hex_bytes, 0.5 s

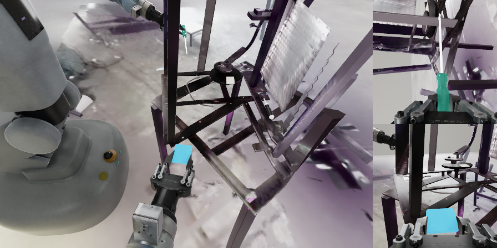R -12 432 281, 22 25 94, 97 -1 -23, 45. L -15 376 932, 84 31 -44, -29 95 10, 19. Camera 1026, 0 74 67, 100 0 0

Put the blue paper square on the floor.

7427607637F283981BABB8A885E6EF7BF80B7D4FFF
